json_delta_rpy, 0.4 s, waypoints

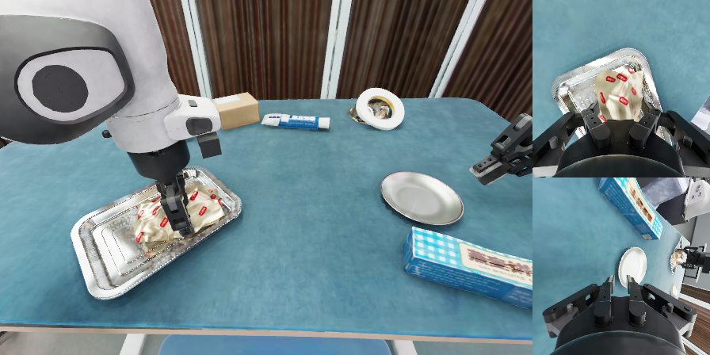R 410 -383 63, -8 64 -76, -8 76 65, 24. L 346 141 20, 0 0 -100, -92 -40 0, 80. Camera 82 -22 335, 75 5 -66, 4 -100 -3

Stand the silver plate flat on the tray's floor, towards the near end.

{"right": {"position": {"x": -2.8, "y": 19.9, "z": -26.0}, "rotation": {"roll": -0.1, "pitch": -0.4, "yaw": 0.1}, "grip": 0.30}, "left": {"position": {"x": -0.4, "y": 10.0, "z": 50.0}, "rotation": {"roll": -0.1, "pitch": -0.1, "yaw": 0.0}}}
